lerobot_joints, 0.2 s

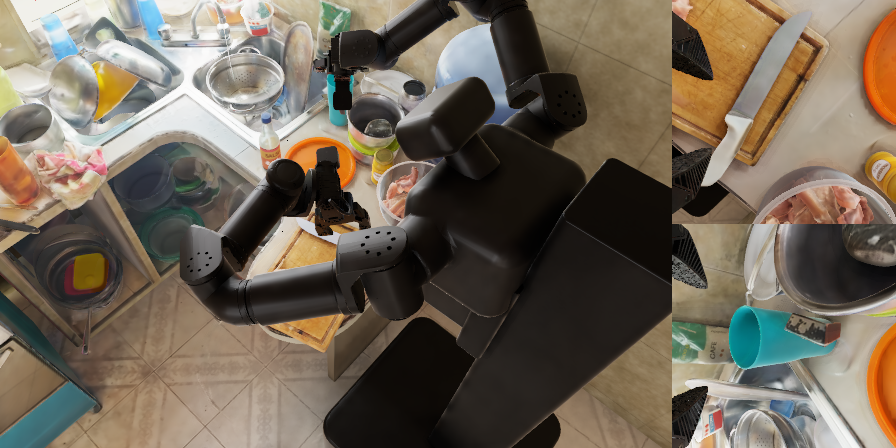R joints -121 -33 144 -99 12 29 60, 612 -337 217, 47 -50 -73, 73 68 0, 90. L joints -72 42 -84 -121 144 53 66, 266 22 126, 0 -27 -96, -69 -70 19, 67. Camera -212 580 1222, 39 -42 -82, -74 -68 0
{"right_j1.pos": -121.1, "right_j2.pos": -33.1, "right_j3.pos": 144.0, "right_j4.pos": -99.4, "right_j5.pos": 12.5, "right_j6.pos": 29.3, "right_j7.pos": 60.5, "right_grip.pos": 95, "left_j1.pos": -72.1, "left_j2.pos": 42.2, "left_j3.pos": -84.0, "left_j4.pos": -121.3, "left_j5.pos": 144.3, "left_j6.pos": 53.1, "left_j7.pos": 65.8, "left_grip.pos": 70}

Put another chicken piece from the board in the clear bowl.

{"right_j1.pos": -121.1, "right_j2.pos": -33.1, "right_j3.pos": 144.0, "right_j4.pos": -99.4, "right_j5.pos": 12.5, "right_j6.pos": 29.3, "right_j7.pos": 60.5, "right_grip.pos": 95, "left_j1.pos": -71.6, "left_j2.pos": 50.1, "left_j3.pos": -85.8, "left_j4.pos": -123.0, "left_j5.pos": 148.2, "left_j6.pos": 46.2, "left_j7.pos": 71.9, "left_grip.pos": 71}
